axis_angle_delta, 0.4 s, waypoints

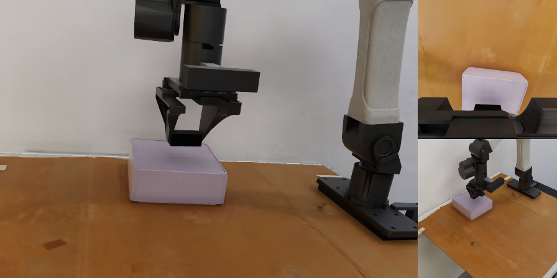R 300 -82 93, -4 0 -100, 100 5 -4, 47. Camera 448 497 257, -30 -92 -27, -95 27 14

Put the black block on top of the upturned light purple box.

position: 1.1 -1.5 -1.0; rotation: -0.09 -0.52 -0.85 2.9; gripper: 0.2
